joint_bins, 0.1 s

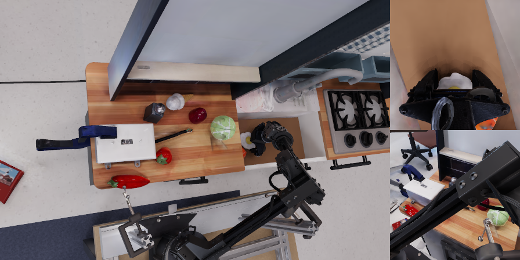R joints -50 51 -3 -19 35 -110, 247 -340 21, -4 -24 -97, -97 26 -2, 49. Camera 158 247 800, 15 -43 -89, -10 -90 42

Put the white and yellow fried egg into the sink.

128 128 128 128 128 128 176
